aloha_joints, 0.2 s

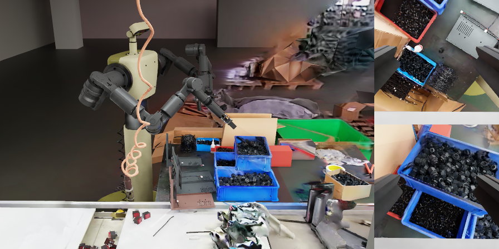R joints -35 88 51 -91 32 86 13, 560 -5 272, 55 44 -71, 63 -78 0, 78. L joints -152 -101 147 -104 -57 126 -54, 382 123 298, 11 -8 -99, -61 -80 0, 78. Camera 949 -1738 917, -32 88 -34, 94 34 0
[-2.649, -1.757, 2.562, -1.816, -0.994, 2.204, -0.944, 1.00, -0.613, 1.544, 0.883, -1.589, 0.560, 1.494, 0.222, 1.00]

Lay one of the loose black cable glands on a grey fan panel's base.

[-2.645, -1.754, 2.564, -1.819, -0.991, 2.205, -0.948, 1.00, -0.603, 1.563, 0.891, -1.505, 0.581, 1.461, 0.164, 1.00]
